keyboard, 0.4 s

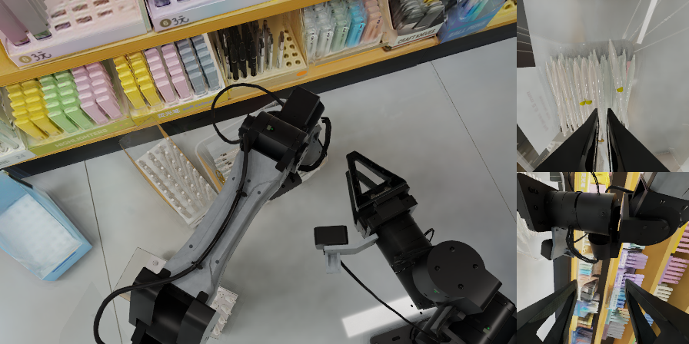R 135 535 176, -44 12 89, -19 -98 3, 66. L 17 723 234, -6 98 17, 49 17 -85, 14. Camera 792, 0 95 31, 100 0 0

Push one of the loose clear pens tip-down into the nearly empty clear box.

R> x1 L> x1
